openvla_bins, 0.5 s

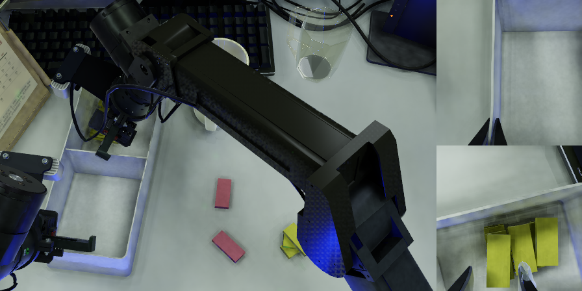R -153 -37 776, -46 28 84, 34 -82 46, 33. L -224 101 687, 4 -6 100, 99 13 -3, 2. Camera 711, 4 -51 -86

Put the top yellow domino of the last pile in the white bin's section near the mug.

167 134 93 120 146 144 100 128 128 128 128 128 128 1
